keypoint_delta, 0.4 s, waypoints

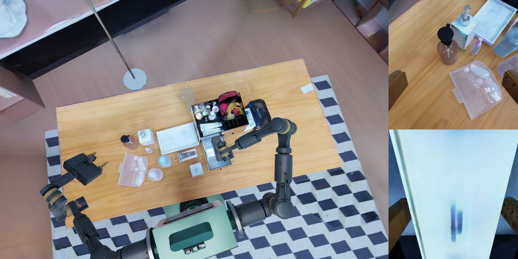R 138 1414 170, 0 100 0, 27 0 -96, 63. L -484 1134 98, 39 77 51, 80 0 -60, 72. Camera 1475, 0 98 22, 100 0 0

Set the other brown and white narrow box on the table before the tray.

R499500501507501479498499517 L498500500501499502500499502
